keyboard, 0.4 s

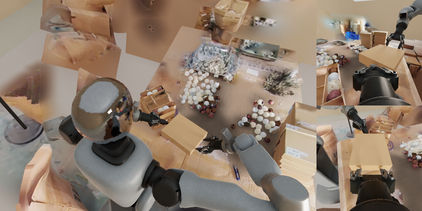R 226 1057 572, -50 75 43, 66 1 75, 71. L 58 1056 709, 94 34 -6, -5 -6 -100, 0. Camera 1273, 0 78 62, 100 0 0

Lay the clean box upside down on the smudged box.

R> a12 r13 w16 i1 e1 x1 L> a9 r13 w20 j1
